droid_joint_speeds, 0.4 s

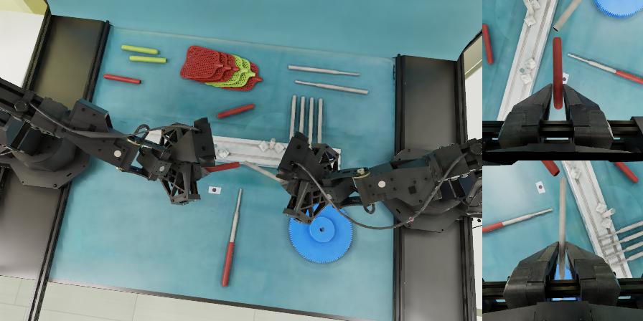R joints 21 -13 36 -29 45 56, -55 -113 166, 19 51 -84, 95 -32 1, 8. L joints -15 -6 28 26 41 -48, -47 60 167, 16 -52 -84, -96 -29 -1, 10. Camera -239 -27 897, 29 2 -96, 11 -99 1

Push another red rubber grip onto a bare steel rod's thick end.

[0.00, 0.08, -0.06, -0.01, -0.03, 0.07, 1.00, 0.00, 0.00, 0.00, 0.01, 0.00, -0.01, 1.00]
